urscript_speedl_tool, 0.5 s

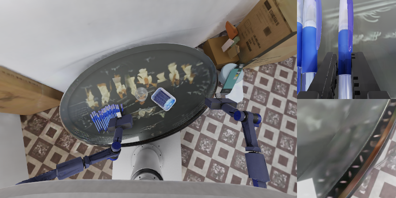R 441 858 201, 3 86 50, 100 -2 -2, 81. L -182 913 109, -6 70 71, 97 -14 21, 9. Base. Head 0 76. Camera 932, 0 97 22, 100 0 0

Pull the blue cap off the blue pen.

speedl(in_tool([0.001, -0.007, 0.001, 0.01, -0.01, 0.02]), a=5) # right
rq_move(2) # right
speedl(in_tool([0.000, 0.005, 0.000, -0.01, 0.00, -0.01]), a=5) # left
rq_move(255) # left
set_base([0.000, 0.000, 0.000])
set_head([0.00, 0.00])
